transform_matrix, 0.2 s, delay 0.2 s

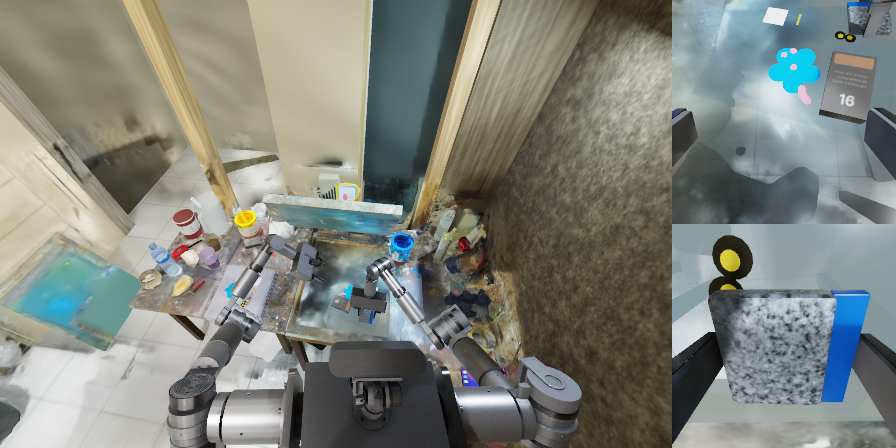R 434 -57 25, -13 3 -99, -22 -98 0, 59. L 582 134 148, -5 -68 -73, -99 14 -6, 78. Camera -93 53 1243, 66 2 -75, -1 -100 -3
right matrix: 0.968 -0.218 -0.126 0.434 -0.216 -0.976 0.030 -0.057 -0.129 -0.002 -0.992 0.025; gripper: 0.059
left matrix: -0.145 -0.988 -0.051 0.582 -0.717 0.140 -0.682 0.134 0.681 -0.062 -0.729 0.148; gripper: 0.078

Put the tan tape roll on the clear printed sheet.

right matrix: 0.968 -0.219 -0.125 0.435 -0.217 -0.976 0.032 -0.057 -0.129 -0.004 -0.992 0.025; gripper: 0.075
left matrix: -0.149 -0.987 -0.056 0.580 -0.717 0.147 -0.681 0.131 0.681 -0.061 -0.730 0.148
